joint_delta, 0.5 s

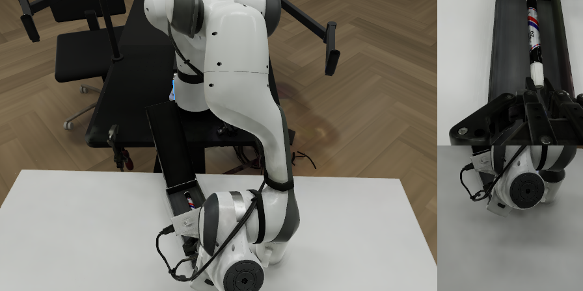R joints 19 54 -14 -90 3 101 -18, 486 26 38, -65 -22 -73, -36 93 4, 14. Camera 913 56 827, -68 1 -73, 2 100 0

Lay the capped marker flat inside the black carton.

R501540497542499487520486
